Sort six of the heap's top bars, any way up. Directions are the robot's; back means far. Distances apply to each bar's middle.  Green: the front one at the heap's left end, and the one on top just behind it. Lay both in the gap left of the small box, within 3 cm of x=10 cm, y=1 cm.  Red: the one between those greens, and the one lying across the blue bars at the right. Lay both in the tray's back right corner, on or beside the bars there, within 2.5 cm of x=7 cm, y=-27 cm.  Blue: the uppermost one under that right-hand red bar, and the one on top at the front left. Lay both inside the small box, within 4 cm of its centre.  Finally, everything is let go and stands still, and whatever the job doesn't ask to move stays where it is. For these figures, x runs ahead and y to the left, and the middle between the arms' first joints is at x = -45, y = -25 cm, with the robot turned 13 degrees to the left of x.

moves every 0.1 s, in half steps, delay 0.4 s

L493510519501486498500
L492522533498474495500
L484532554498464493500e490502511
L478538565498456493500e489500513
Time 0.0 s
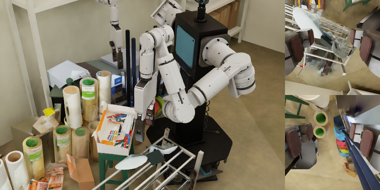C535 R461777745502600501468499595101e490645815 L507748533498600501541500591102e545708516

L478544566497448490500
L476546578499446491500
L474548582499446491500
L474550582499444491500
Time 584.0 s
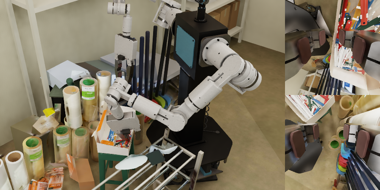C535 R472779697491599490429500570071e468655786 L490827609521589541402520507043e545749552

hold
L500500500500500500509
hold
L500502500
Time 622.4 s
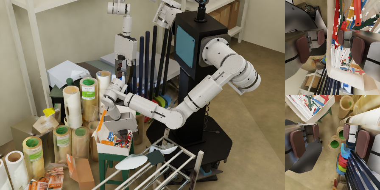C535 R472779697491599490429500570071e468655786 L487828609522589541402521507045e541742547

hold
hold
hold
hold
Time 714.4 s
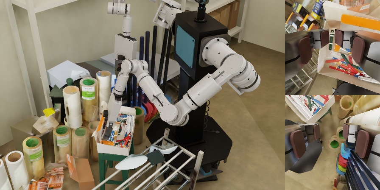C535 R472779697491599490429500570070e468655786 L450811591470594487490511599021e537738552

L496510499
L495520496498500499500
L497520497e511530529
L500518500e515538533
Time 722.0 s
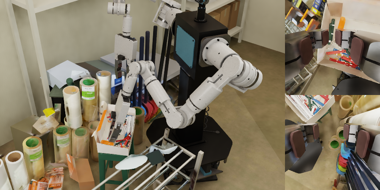C535 R472779697491599490429500570071e468655786 L460813591469594486489511599033e546754562

hold
hold
L500500500500500500511
hold
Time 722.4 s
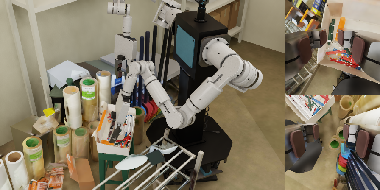C535 R472779697491599490429500570070e468655786 L460813591469594486489511599037e546754562

hold
L500500500500500500511
hold
hold
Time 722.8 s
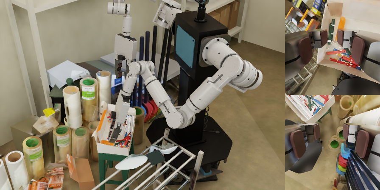C535 R472779697491599490429500570070e468655786 L460813591469594486489511599031e546754562

L500500500500500500510
hold
hold
L500500500500500500511
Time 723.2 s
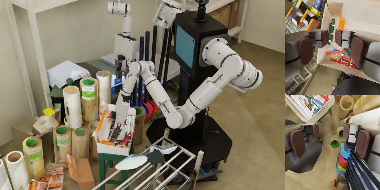C535 R472779697491599490429500570071e468655786 L460813591469594486489511599033e546754562

hold
hold
L500500500500500500511
hold
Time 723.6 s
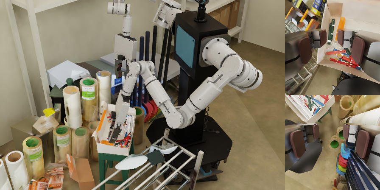C535 R472779697491599490429500570070e468655786 L460813591469594486489511599037e546754562

hold
L500500500500500500511
hold
hold
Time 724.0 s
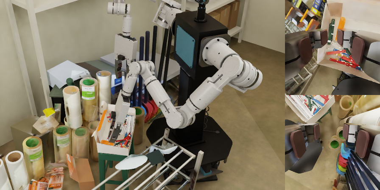C535 R472779697491599490429500570070e468655786 L460813591469594486489511599031e546754562

L500500500500500500511
hold
hold
L500500500500500500511
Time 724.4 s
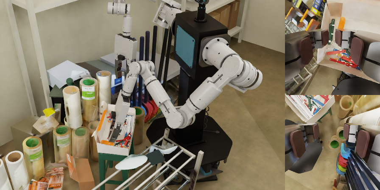C535 R472779697491599490429500570071e468655786 L460813591469594486489511599033e546754562

hold
hold
L500500500500500500511
hold
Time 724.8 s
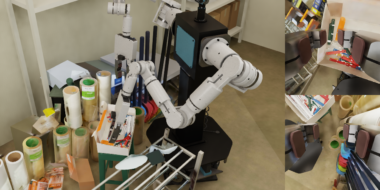C535 R472779697491599490429500570070e468655786 L460813591469594486489511599037e546754562

hold
L500500500500500500511
hold
hold
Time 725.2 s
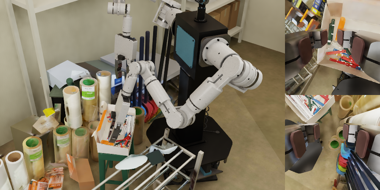C535 R472779697491599490429500570070e468655786 L460813591469594486489511599031e546754562

L500500500500500500511
hold
hold
L500500500500500500511
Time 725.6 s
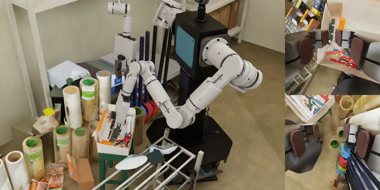C535 R472779697491599490429500570071e468655786 L460813591469594486489511599033e546754562

hold
hold
L500500500500500500510
hold
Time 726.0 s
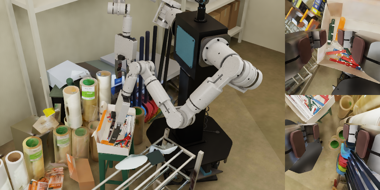C535 R472779697491599490429500570070e468655786 L460813591469594486489511599038e546754562

hold
L500500500500500500511
hold
hold
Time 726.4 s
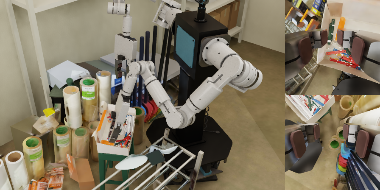C535 R472779697491599490429500570070e468655786 L460813591469594486489511599030e546754562

L500500500500500500511
hold
hold
L500500500500500500511
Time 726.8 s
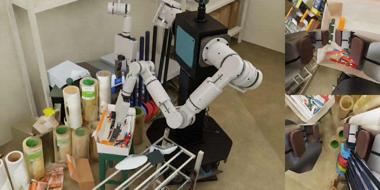C535 R472779697491599490429500570071e468655786 L460813591469594486489511599033e546754562

hold
L519488488502502494518
L537474473502502490527
L545480459502510471505
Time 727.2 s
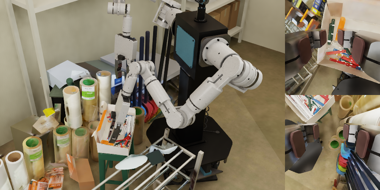C535 R472779697491599490429500570070e468655786 L460813591469594486489511599037e546754561

L551496453505520451500
L539516459505516457500
L526536469503510469500
L517562483500506483505e494484475
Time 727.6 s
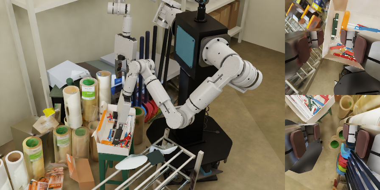C535 R472779697491599490429500570070e468655786 L466811588477597488493511599054e544752560

L507578494e512510473
L507566494
L508550496500500500507
L503524499
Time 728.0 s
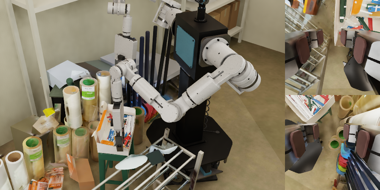C535 R472779697491599490429500570071e468655786 L474817580503600491507509599054e538742558

L503508499
hold
L500500500501500498508
hold
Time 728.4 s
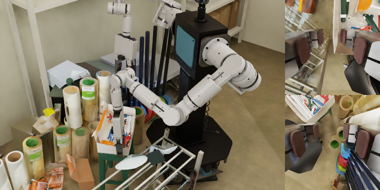C535 R472779697491599490429500570070e468655786 L475829580504600491507508599052e540744555

hold
L500500500499500502506
hold
hold
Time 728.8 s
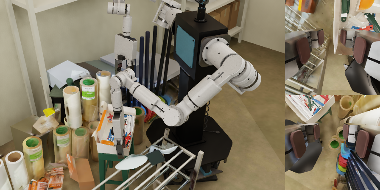C535 R472779697491599490429500570070e468655786 L475829579504600491508509599050e540744554

hold
L500500500500498500508
hold
hold
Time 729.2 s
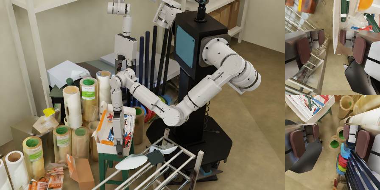C535 R472779697491599490429500570071e468655786 L475829580504600491508508599049e540744554

L500500500500500500505
L500500500500500500505
hold
hold
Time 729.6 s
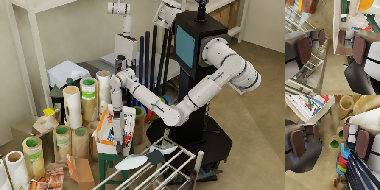C535 R472779697491599490429500570070e468655786 L475829580504600491507508599049e540744554

L500500500500500500508
hold
hold
hold
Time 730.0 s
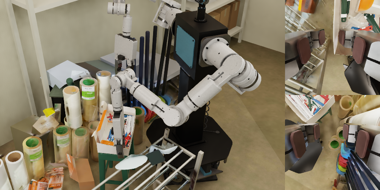C535 R472779697491599490429500570070e468655786 L475829580504600491507508599051e540744554

L500500500500500500506
hold
hold
L499500502500500500507
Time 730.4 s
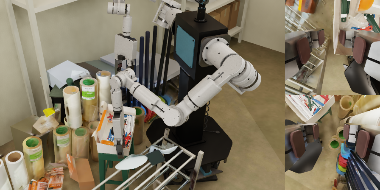C535 R472779697491599490429500570071e468655786 L475829580504600491507508599053e540744554

hold
hold
hold
L501500498500500500507
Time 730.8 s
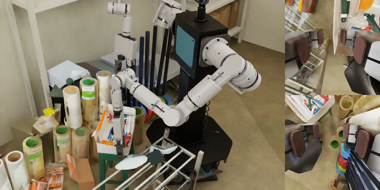C535 R472779697491599490429500570070e468655786 L475829580504600491507508599055e540744554

hold
hold
L500500500500500500506
hold
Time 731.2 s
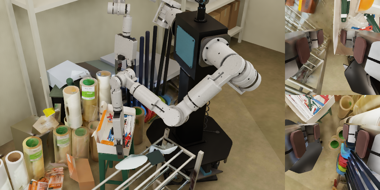C535 R472779697491599490429500570070e468655786 L475829580504600491507508599054e540744554

hold
hold
L500500500500500500509
hold
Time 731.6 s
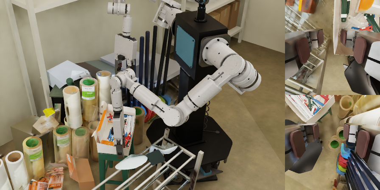C535 R472779697491599490429500570071e468655786 L475829580504600491507508599052e540744554

hold
L500500500500500500506
hold
hold
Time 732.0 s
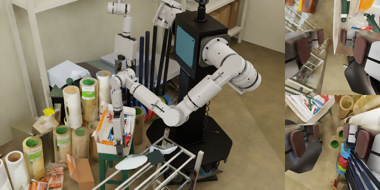C535 R472779697491599490429500570070e468655786 L475829580504600491507508599051e540744554

hold
L500500500500500500508
hold
hold
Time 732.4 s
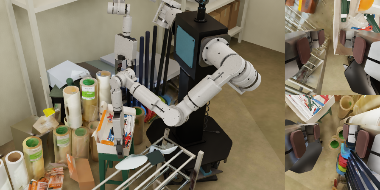C535 R472779697491599490429500570070e468655786 L475829580504600491507508599049e540744554

L500500500500500500505
hold
hold
hold
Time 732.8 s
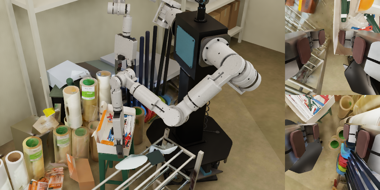C535 R472779697491599490429500570071e468655786 L475829580504600491507508599049e540744554

L500500500500500500508
hold
hold
hold
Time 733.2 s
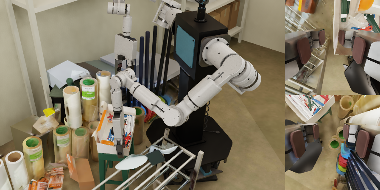C535 R472779697491599490429500570071e468655786 L475829580504600491507508599046e540744554

L500500500500500500507
hold
hold
L499500502500500500506
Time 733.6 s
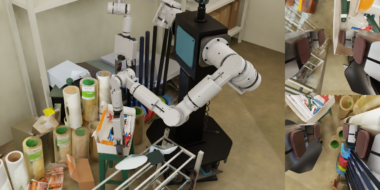C535 R472779697491599490429500570070e468655786 L475829580504600491507508599052e540744554

hold
hold
hold
L500500500500500500509
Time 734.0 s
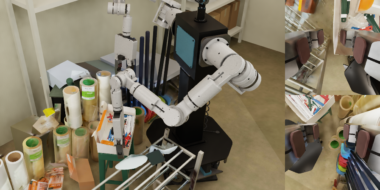C535 R472779697491599490429500570071e468655786 L475829580504600491507508599054e540744554

hold
hold
L501500498500500500506
L501502498
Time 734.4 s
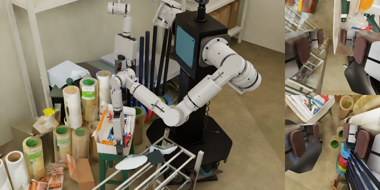C535 R472779697491599490429500570070e468655786 L475829580504600491507508599054e540744554

L498504499
L498504499
L498504499500500500508
L498504499
